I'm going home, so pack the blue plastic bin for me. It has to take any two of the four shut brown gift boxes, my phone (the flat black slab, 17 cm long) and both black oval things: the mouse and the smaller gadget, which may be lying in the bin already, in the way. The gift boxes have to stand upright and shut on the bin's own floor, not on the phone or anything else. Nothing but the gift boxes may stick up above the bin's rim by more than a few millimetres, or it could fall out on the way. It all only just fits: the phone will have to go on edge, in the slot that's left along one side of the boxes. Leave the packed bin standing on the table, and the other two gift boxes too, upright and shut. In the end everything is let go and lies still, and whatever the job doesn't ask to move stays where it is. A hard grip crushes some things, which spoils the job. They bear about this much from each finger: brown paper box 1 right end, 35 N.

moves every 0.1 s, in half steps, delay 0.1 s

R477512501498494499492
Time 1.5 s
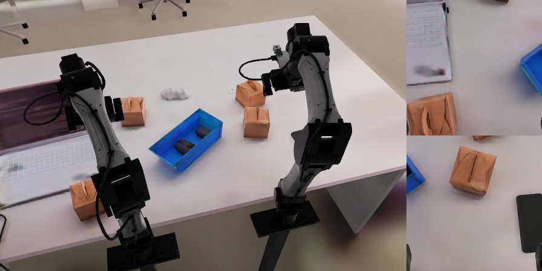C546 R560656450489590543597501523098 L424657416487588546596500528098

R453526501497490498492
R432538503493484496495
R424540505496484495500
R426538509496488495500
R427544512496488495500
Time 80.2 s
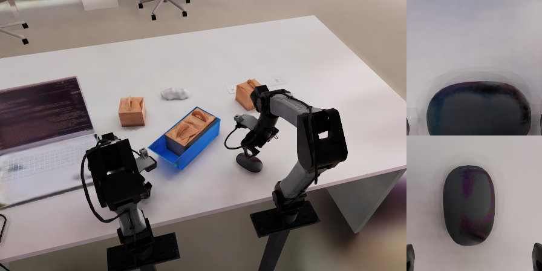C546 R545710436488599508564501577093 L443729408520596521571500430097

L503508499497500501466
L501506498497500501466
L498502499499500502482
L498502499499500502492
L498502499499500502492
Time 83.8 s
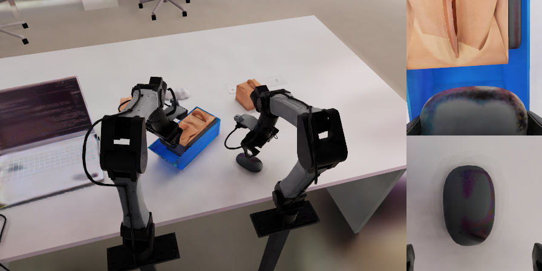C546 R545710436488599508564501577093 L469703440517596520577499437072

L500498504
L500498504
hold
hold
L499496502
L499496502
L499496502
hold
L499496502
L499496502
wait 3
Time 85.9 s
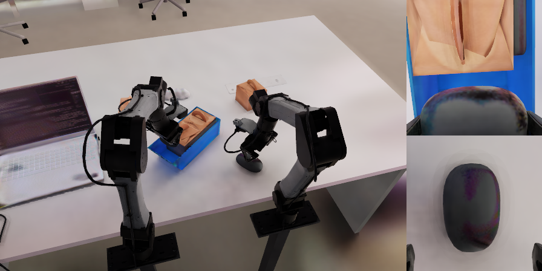C546 R544718435488599505563503578093 L469705441518596522577500437072

R483570518508502502500 L496600495
R486550524510502503500 L496582503
R487538523510502503500 L497564505
R491520520508502502500 L498538508504496500490
R493512512506502501500 L497522505
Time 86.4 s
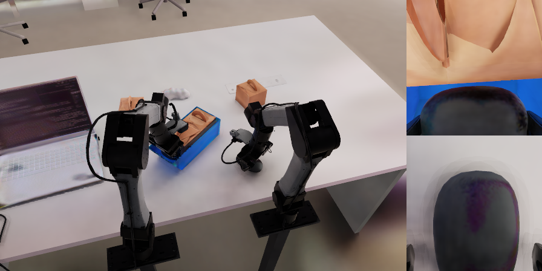C546 R542728436488599506563503578093 L469719440517596520577500437072

R497506505 L497516501
R499506502 L497516494
R501506498 L496518491
R499506497 L497518489
R499506497500500500463 L497516489496498500514
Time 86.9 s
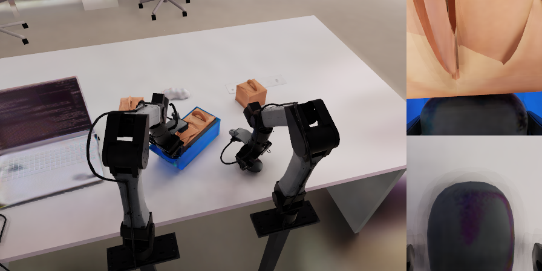C546 R542728437488599508564501577093 L469720441517596522578501437072

R499504497500500500463 L497510494497498498509
R500502500500500500480 L499504497498498499506
R501500498500500500492
R501502498500500500492 L499504497
R501500498500500500492 L497504496
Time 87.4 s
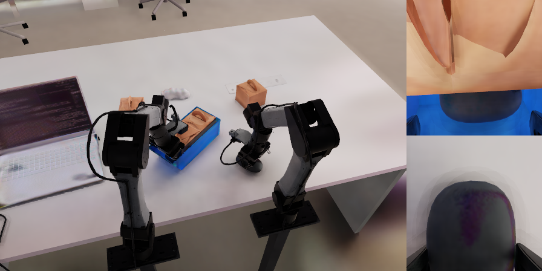C546 R542729437488599509564501577065 L469721441517596522578500438081

hold
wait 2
L500486500
L500472500
R493474501 L500442500
R485448498 L503410504
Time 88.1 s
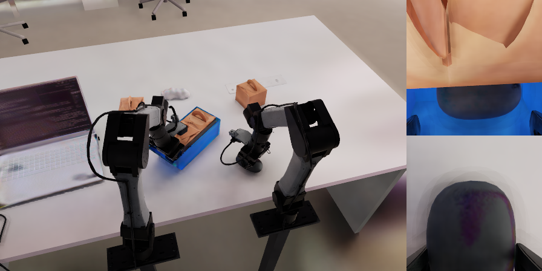C546 R542729437488599509564501577065 L468721439517597519579498438081

R455414502 L496386503505498498500
R427384512504500500490 L486378492507492499500
R413392515507502499490 L472400473505484498500
R421414506505506498490 L462424462503476499500
R432440498500508496490 L456444457503472499500
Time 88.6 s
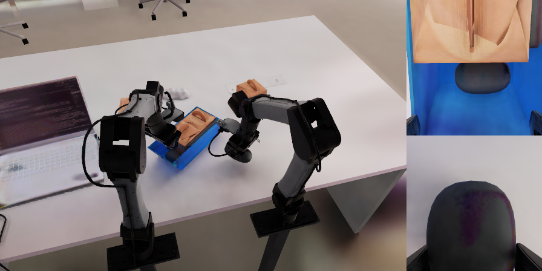C546 R527713438486598512560499580065 L464704439516596523583500444081

R458462497496510495490 L469462466502478501500
R451464505498508495490 L468468463502476501500
R442458509502508497490 L463468463503474502500
R425450511504506497490 L452464459504470500500
R441456511504506500490 L462466469506476501500
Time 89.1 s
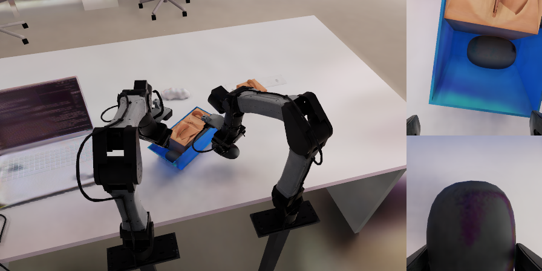C546 R515708437490599509560499580065 L456699433512596527591500459081

R444458510504506500490 L464466470506476501500
R441458511504506497490 L464470466503476502500
R424452512504504497490 L455468458503470502500
R440458512505504498490 L464470466505476503500
R444458510505506498490 L464468466505476503500
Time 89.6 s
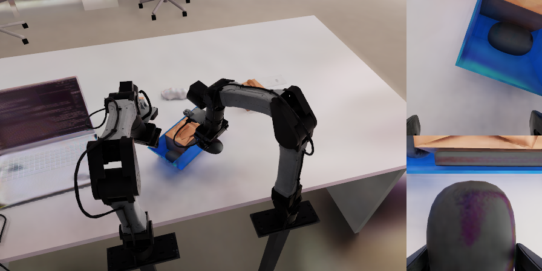C546 R500702438490599511560497580065 L448694428507595531597500475081

R443456507504506497490 L462468465504474500500
R426452509505504496490 L454466460504470500500
R442460509505504498490 L466472467503478502500
R446464506504504497490 L469472466503478502500
R446462506503504495490 L465472464503476502500
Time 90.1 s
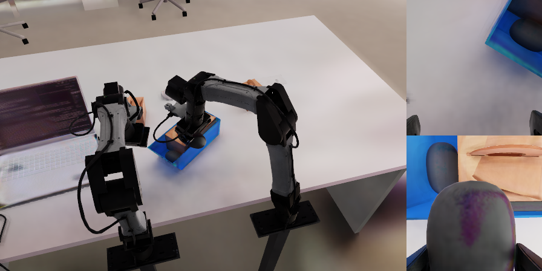C546 R488697439491599512561496579065 L441690423503594534600500491081

R429458508505504496490 L455468458503470502500
R444466505504502497490 L466472467505478503500
R453484501503504495490 L473474471503482502500
R460498502503504495490 L479476477503486502500
R453504506503504495490 L479476477503484502500
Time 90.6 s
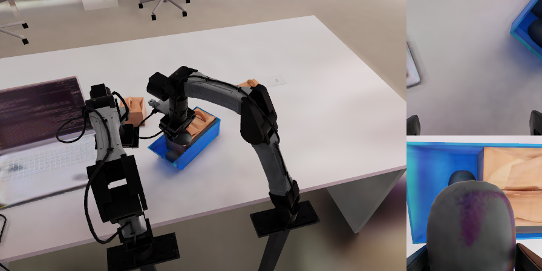C546 R475694440492599513561494579065 L433687417498594535600500507081

R453506506505502496490 L481472480505486503500
R471496507 L489474487507492504500
R484500507505502498490 L493476492506496506500
R493502508505502498490 L497478496504498505500
R493508508 L499480497504500505500
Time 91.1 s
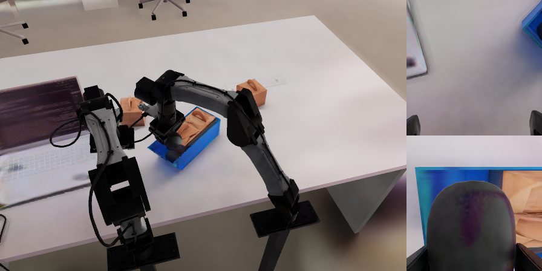C546 R468697439494599514561493579065 L431686415496594535599499512081

R492512507 L498480499504500505500
R492518507 L498478499506500506500
R489518508 L497480501506500506500
R489518508 L499482502505500503500
R488514509 L501488503
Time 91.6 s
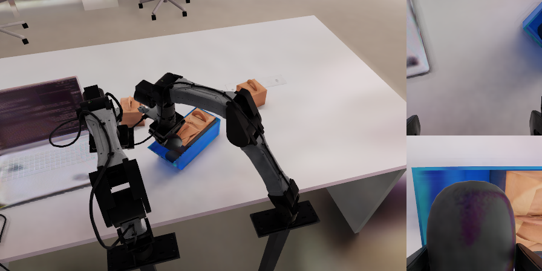C546 R468700439495599514561492579065 L431684415494593536599501513081

R491510508
R493504508
R496502507
R496500507
R496500507
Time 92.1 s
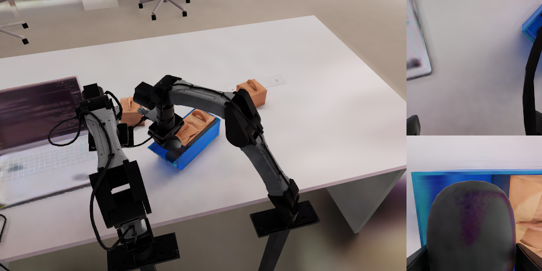C546 R467701439495599514561492579065 L431683415494593537599501513081

R496498507
R496498507
R495498504
R495494504
R495492504
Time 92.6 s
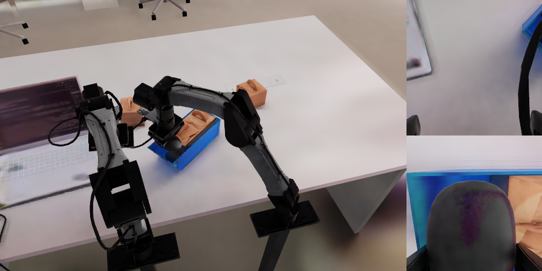C546 R467702440496599515561491579065 L431683415494593537599501513081

R496492503
R497494501
hold
hold
hold
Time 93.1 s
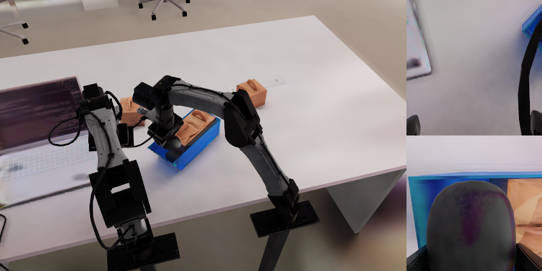C546 R467701440495599516561491579065 L431683415494593536599501513081

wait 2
R500504496
R501508494
R501526494
R505544496
R507554495
R505548498
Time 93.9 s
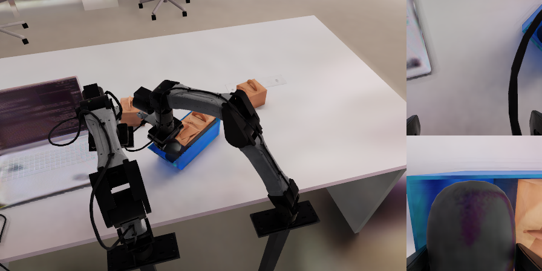C546 R467708439497599514561490579065 L431683415494593536599501513081

R502534501504502505490
R499522502505502507490
R496504503505500507490
R496492500502500508490
R497488496501500507490
